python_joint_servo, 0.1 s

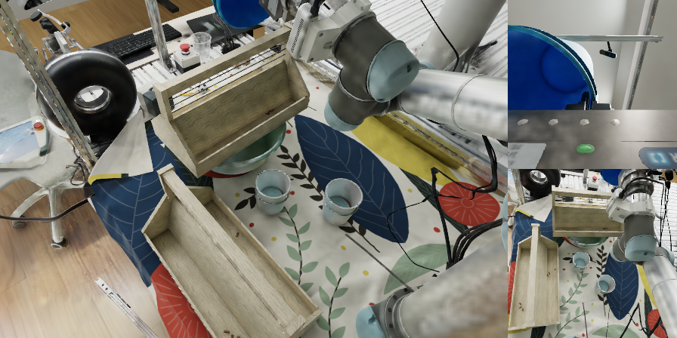R joints -20 -91 119 -222 -77 -87, 647 -38 506, 97 -11 21, -21 4 98, 3. Camera 130 399 705, 47 -40 -79, -63 -77 1
arm.servo_j([-0.350, -1.585, 2.084, -3.875, -1.342, -1.518])
arm.gripper.move(0.003)

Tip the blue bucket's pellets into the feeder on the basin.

arm.servo_j([-0.355, -1.704, 1.956, -3.461, -1.411, -1.590])
arm.gripper.move(0.000)
